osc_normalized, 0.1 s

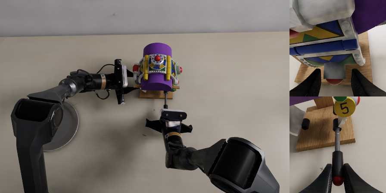R 331 -53 46, 84 10 -53, -5 -97 -26, 15. L 452 57 64, 27 -83 -50, -93 -8 -36, 40. Camera 10 -1 872, 43 3 -90, 1 -100 -3

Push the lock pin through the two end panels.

[0.000, 0.000, 0.000, 0.000, 0.000, 0.000, 1.00, 0.000, 0.000, 0.000, 0.005, -0.001, 0.001, 0.30]
